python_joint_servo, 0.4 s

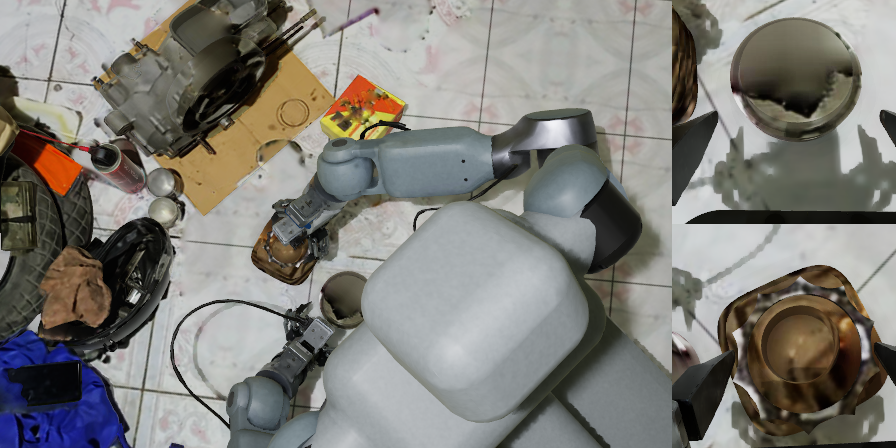R joints -50 64 -24 87 -15 -30 -46, 306 25 77, 3 47 -88, 100 -5 1, 91. L joints 86 -50 4 -95 13 1 34, 145 64 59, 10 -66 -74, -99 -14 0, 100. Camera 78 116 1739, 12 -11 -99, -69 -72 0
right.servo_j([-0.879, 1.112, -0.419, 1.521, -0.265, -0.526, -0.805])
right.gripper.move(0.091)
left.servo_j([1.501, -0.876, 0.068, -1.652, 0.235, 0.017, 0.599])
left.gripper.move(0.100)

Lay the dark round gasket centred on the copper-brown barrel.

right.servo_j([-0.892, 1.132, -0.399, 1.516, -0.302, -0.521, -0.826])
right.gripper.move(0.085)
left.gripper.move(0.101)
